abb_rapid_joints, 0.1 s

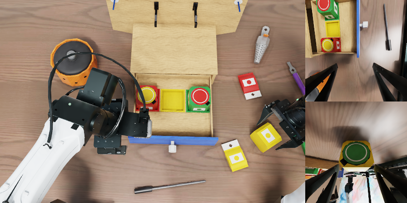R joints -17 110 67 -73 -20 35, 235 -266 62, -29 45 -85, -84 -54 0, 78. L joints -22 75 52 -53 14 71, 227 121 137, 13 -31 -94, -99 2 -15, 81. Camera 11 34 915, 35 2 -94, 1 -100 -2
T_ROB_R: MoveAbsJ [-17.0,110.1,67.0,-73.0,-19.7,34.8], vmax, fine, tool0;
T_ROB_R: g_MoveTo 78.3;
T_ROB_L: MoveAbsJ [-21.8,75.2,51.6,-52.7,14.0,70.8], vmax, fine, tool0;
T_ROB_L: g_MoveTo 81.5;

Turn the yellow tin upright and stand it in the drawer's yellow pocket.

T_ROB_R: MoveAbsJ [-17.0,111.1,65.7,-70.9,-19.5,35.0], vmax, fine, tool0;
T_ROB_R: g_MoveTo 77.9;
T_ROB_L: g_MoveTo 81.9;
